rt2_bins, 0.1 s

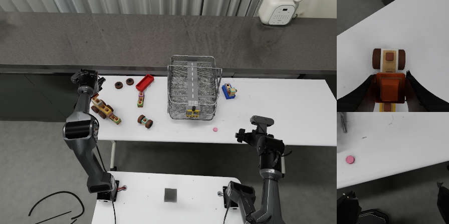R 214 -340 202, 54 -12 -83, -20 -98 1, 87. L 433 421 184, 27 32 -91, 82 -57 5, 30. Camera -130 -2 938, 52 3 -85, 5 -100 -1

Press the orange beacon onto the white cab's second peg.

0 128 128 128 128 128 128 30 128 128 128 128 128 128 211
